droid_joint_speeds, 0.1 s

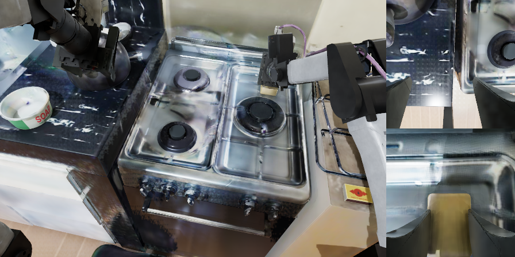R joints 11 152 108 8 17 13, 638 -224 -55, 81 -13 -57, -17 -98 -2, 43. L joints -8 98 83 -41 1 2, 414 252 149, 55 -9 -83, -17 -99 -1, 79. Camera -80 8 548, 64 3 -77, 3 -100 -1

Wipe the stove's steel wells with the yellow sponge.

[-0.16, -0.09, -0.19, 0.12, 0.01, -0.11, 0.65, 0.00, 0.00, 0.00, 0.00, 0.00, 0.00, 0.09]
